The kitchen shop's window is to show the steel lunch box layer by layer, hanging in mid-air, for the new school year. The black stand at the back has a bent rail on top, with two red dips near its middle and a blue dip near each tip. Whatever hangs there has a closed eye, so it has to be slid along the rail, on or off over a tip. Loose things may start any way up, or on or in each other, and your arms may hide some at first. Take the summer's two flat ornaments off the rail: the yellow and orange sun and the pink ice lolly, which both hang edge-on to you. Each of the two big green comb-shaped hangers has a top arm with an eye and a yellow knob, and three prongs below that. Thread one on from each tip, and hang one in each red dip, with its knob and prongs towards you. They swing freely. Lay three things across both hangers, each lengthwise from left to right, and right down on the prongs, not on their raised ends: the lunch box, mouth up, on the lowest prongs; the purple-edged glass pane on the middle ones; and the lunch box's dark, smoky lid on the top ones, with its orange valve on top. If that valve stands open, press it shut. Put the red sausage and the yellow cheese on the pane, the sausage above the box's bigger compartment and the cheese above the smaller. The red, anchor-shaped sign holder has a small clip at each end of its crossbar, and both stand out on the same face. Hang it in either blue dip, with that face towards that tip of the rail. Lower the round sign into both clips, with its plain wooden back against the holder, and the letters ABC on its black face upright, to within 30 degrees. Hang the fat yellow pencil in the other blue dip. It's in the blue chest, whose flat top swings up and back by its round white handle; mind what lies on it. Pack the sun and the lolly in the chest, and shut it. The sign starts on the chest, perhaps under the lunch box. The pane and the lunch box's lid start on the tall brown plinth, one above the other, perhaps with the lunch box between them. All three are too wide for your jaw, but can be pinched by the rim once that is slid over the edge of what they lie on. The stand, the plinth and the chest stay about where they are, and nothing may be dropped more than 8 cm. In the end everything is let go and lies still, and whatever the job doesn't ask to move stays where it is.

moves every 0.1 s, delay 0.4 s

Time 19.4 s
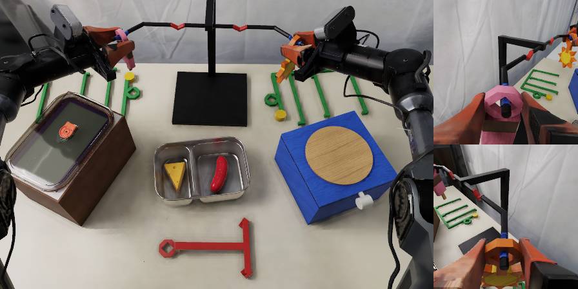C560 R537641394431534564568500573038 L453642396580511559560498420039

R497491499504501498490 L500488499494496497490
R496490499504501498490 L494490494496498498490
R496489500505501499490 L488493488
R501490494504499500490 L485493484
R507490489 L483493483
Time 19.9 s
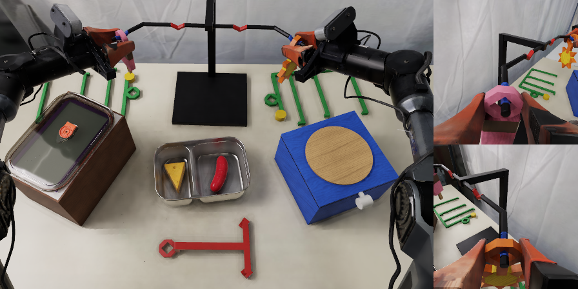C560 R537641393432534566569497572038 L453642395579514560561492421039

R512491486 L481494482
R515491484 L476495482
R520492484 L472495483
R525492484 L471496484
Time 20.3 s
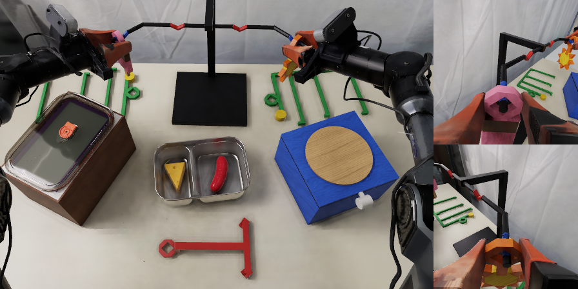C560 R537640393434533567569494572038 L452641393578515560562488422039

R523494484 L486500481494496499490
R514495484 L495500479487492498490
R513500481494503502490 L498499476482488496490
R516505477488509504490 L496500475480486495490
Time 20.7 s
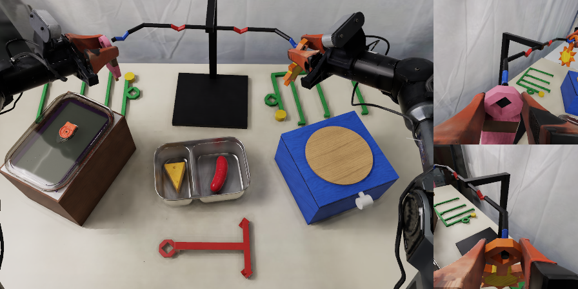C560 R543638388434532568570494571038 L443641388578514561563488423039

R518508473484513506490 L496502473480485495490
R519508471483516507490 L496503471480486495490
R519508471483516508490 L496504468480486494490
R519508470484516509490 L496504467480486494490
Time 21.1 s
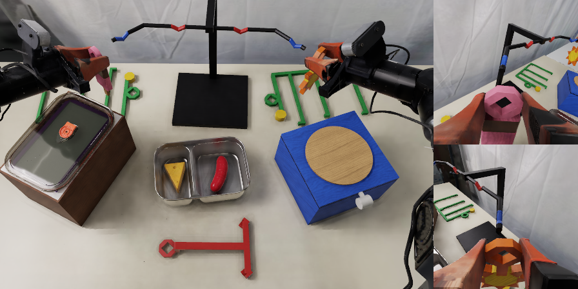C560 R548639383435534568571497570038 L442642381573522565568476431039

R518509469484516509490 L497506465481486494490
R518509468484516509490 L497507464481486494490
R518510468484516509490 L498510463481486494490
R518510469484517509490 L498511463481486494490
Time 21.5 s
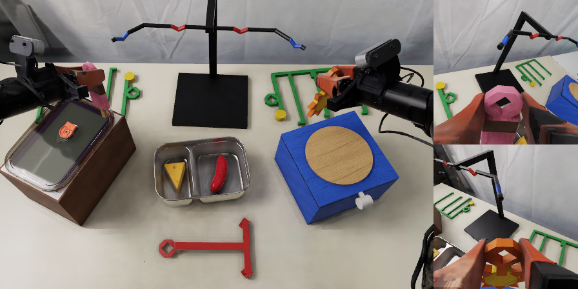C560 R554643373443543570581515556038 L441643370564534569576457451039

R516512468484516509490 L498514463481486494490
R514513466483515510490 L498515463481486494490
R514515467484515509490 L498517463481485495490
R514516468484516509490 L498519463481485495490
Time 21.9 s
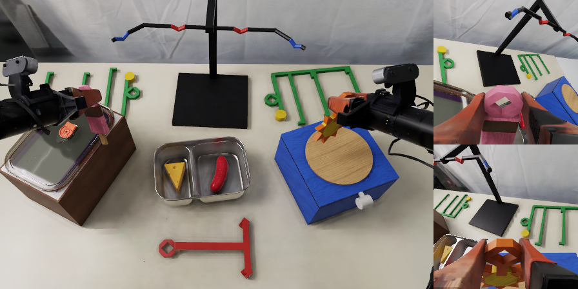C560 R559647362450551570587533537038 L441646357557546569578443473039

R513517468483515509490 L498521463481485496490
R514517468483515509490 L497523463482485496490
R514518469483516508490 L497525463482485497490
R513519469483516507490 L498526464482485497490
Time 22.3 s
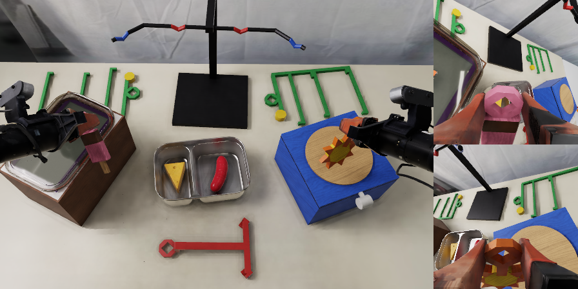C560 R565652351458560568588547513038 L441651344549558565576435500039

R513521470483516507490 L498528465482485498490
R514521471483516507490 L497529465482484498490
R514521472483516507490 L496530466482484498490
R514521473483516507490 L495530467482484499490
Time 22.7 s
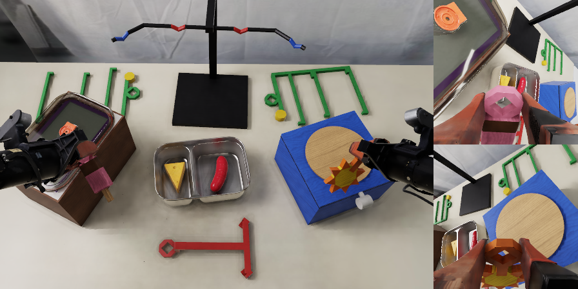C560 R570658341465569563583554487038 L441658332541569559571435527039

R514523474482516507490 L496531469482484499490
R514526474481516507490 L496532470482484499490
R513525475481517506490 L496534471482483500490
R513525475481517506490 L496536472482483500490
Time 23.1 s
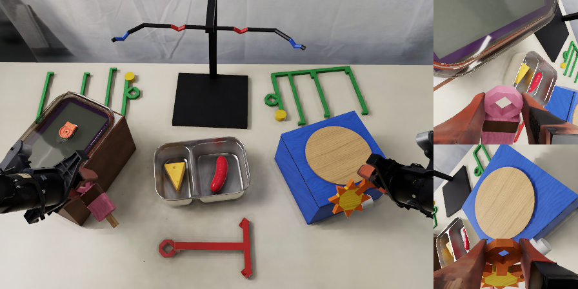C560 R575666332470578555574555462038 L440666321533580550562442553039

R509517483487511504490 L497525482488489501490
R509517484487511505490 L496524485489489501490
R510520483485513505490 L496527484487487501490
R512524480482516506490 L497533481484484502490
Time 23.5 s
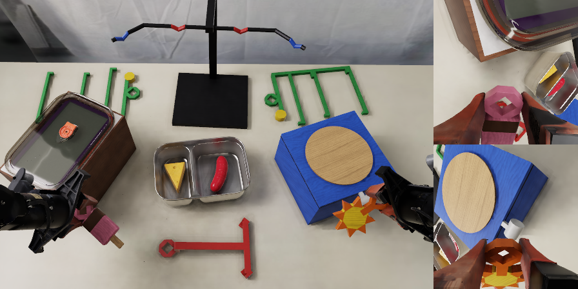C560 R580674323474586545561550439038 L440676311526589537550455574039

R513525478481517506490 L497534480482483502490
R514526481481517506490 L498534482482482502490
R515526483482517505490 L498533482483482502490
R516525487483517505490 L500533483483482502490
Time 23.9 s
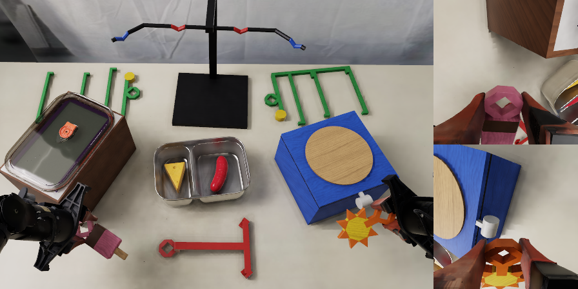C560 R584680318476590535550543424038 L440684305521594526538468587039

R517523490483517504490 L500532484483483503490
R515525491483517505490 L501533489488488502490
R515526493483517505490 L502533493493492501490
R513528495484518505490 L501530496497497500490
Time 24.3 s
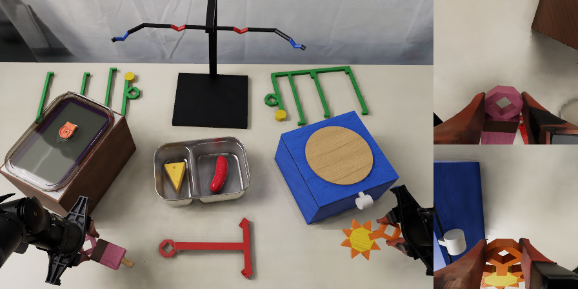C560 R588688312476595522531529410038 L440693300516598510520487597039

R512529496484518504490 L501527498
R507529497487514504490 L501517498
R504527499490510503490 L501510498
R501523500493506502490 L500505498
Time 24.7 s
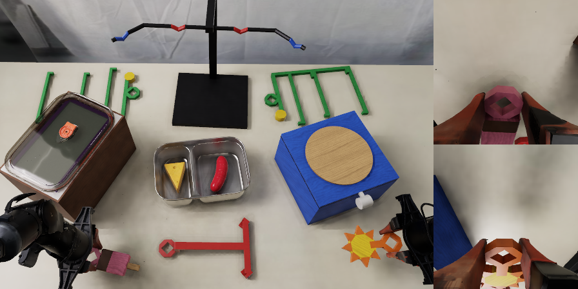C560 R591697307472596508513512402038 L441703297513599499506501600039

R500518500495504502490 L500505496
R499516500497502501490 L500504497499500500519
R498514500 L500503498500500500519
R499513500 L500503499500499500514
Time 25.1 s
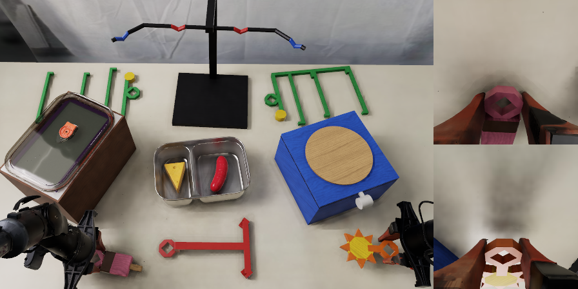C560 R593706306468595499498498400038 L441707298514599499506501600039

R499512501 L499503500
R499511501 L500502499
R498508501 L500502499
R498506501 L500502499
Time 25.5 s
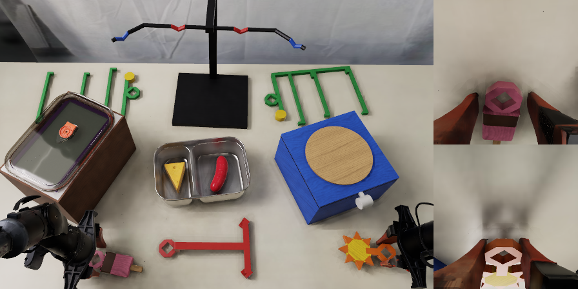C560 R594710305468595497495496400038 L441707298514599499506500600056

R500503502500500501521 L500502498
R502501503500500501521 L500502498
R501501503500500500514 L500502499
R501501503 L500502499
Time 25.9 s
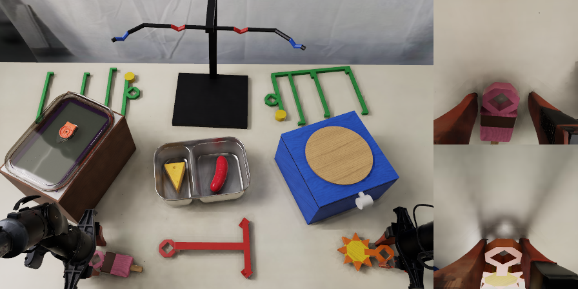C560 R594713305468595497495496400038 L441707298513599500505499600057

R501501503 L500502499
R501501503 L500502499
R501501502 L500502499
R501501503 L500502499
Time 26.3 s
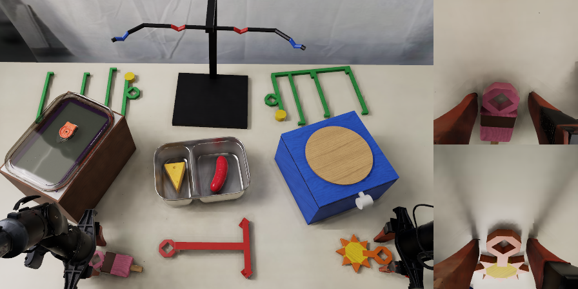C560 R594713306468595498495496400057 L441707298513599500505499600057

R501501502 L500502498
R501501502 L500502498
L500502499
L500502498
L500502498
L500502498
L499502498
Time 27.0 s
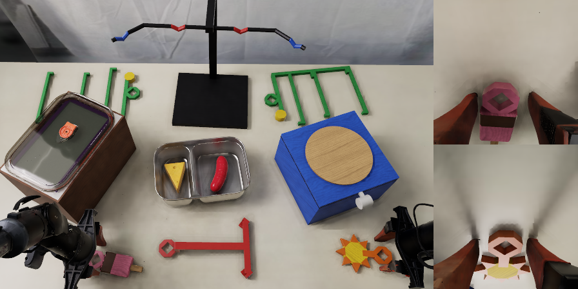C560 R594713306468595498495496400057 L441707298514599500505499600057

L499502498
L500502498
L500502498
L500502498
L499502498
L499502498
L500502498
L500502498
L500502498
R504489499 L497491500
R508478499 L495480501500500501500
R511467499 L494471501
R513460497 L492466501
R502461498505495495500 L491460503506504501488
R490464500509490491500 L492456505511509501487
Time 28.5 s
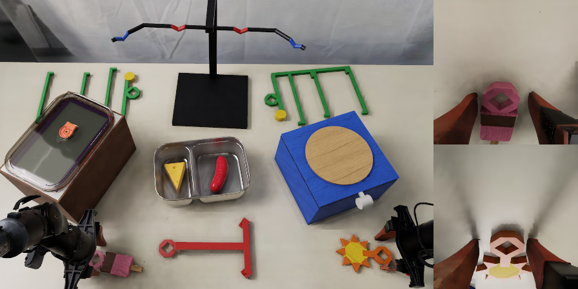C560 R595712307468595498495496400057 L441706298514599499505500600057

R484468502512486489500 L492453509514512501476
R481473502512485489500 L492453511516514501482
R487481500509488491500 L493465508512511501491
R489483501509489491500 L492466510512511503500
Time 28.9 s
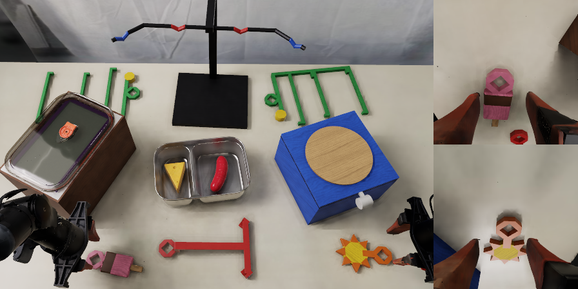C560 R597700308472596501498501400057 L439694299514599504507495600046

R490483502510488490500 L491463512513511504500
R492485502510489491500 L491465513512511504500
R492485503510488491500 L488465516512511504500
R492484503510488490500 L485465519512512505500
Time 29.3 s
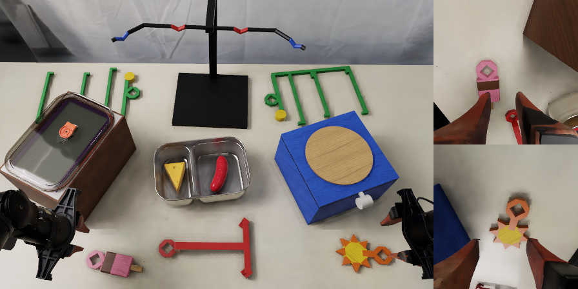C560 R592693309479597507510510401057 L437684302515598515518483597028

R492484504510489490500 L485465520512512506500
R493484504510489490500 L483467524511512507500
R493485503511489490500 L481470527510511507500
R493484503511488490500 L478472529509511508500
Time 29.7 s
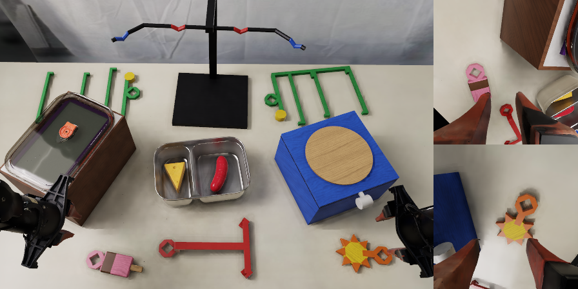C560 R588688311486598515522518404057 L434674307515596525529472591028

R496489502508491492500 L483481520506508506500
R496488503508491492500 L482485521505508506500
R495487503509491491500 L479486525505509507500
R494484504510489490500 L475484531506510508500
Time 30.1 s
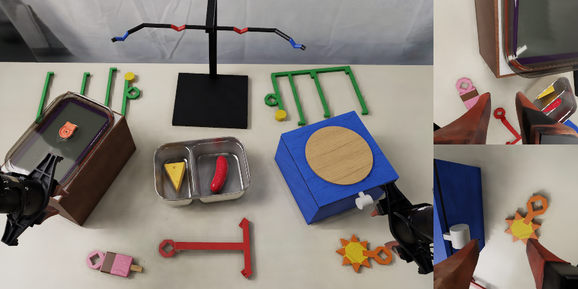C560 R585684313492597524535525410057 L429665315513593534542463583028

R497488502508492492500 L482488523505508506500
R497488502508491492500 L481491523504507506500
R495487502509490492500 L477493527505508507500
R493484504511489491500 L472492534506509508500
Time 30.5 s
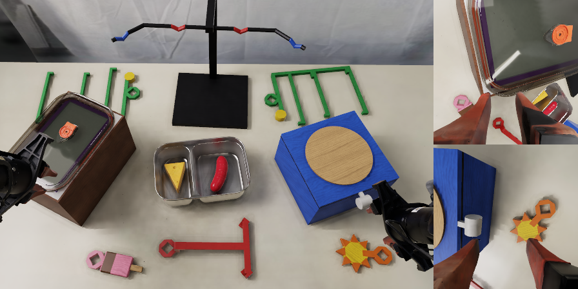C560 R583680314496595532545530416057 L423660323512592538551461577028

R496487503509492492500 L479493525505507507500
R496487503509492492500 L479495526505507507500
R495485503510491491500 L476497529505508508500
R494483503511489490500 L471498535506509509500
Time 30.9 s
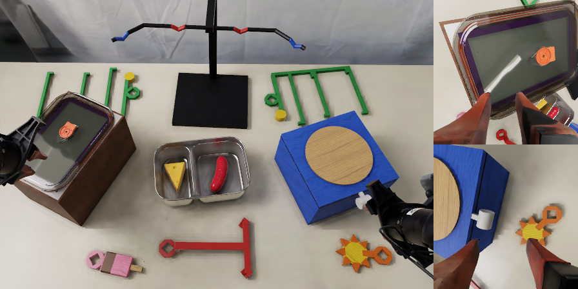C560 R580676315499592539554533423057 L416659331510591541560462571028

R497487502508492492500 L478497526505506507500
R496486502509492492500 L478499526505507508500
R495484502510491492500 L476502529505508508500
R493481503512489491500 L471504535506510510500
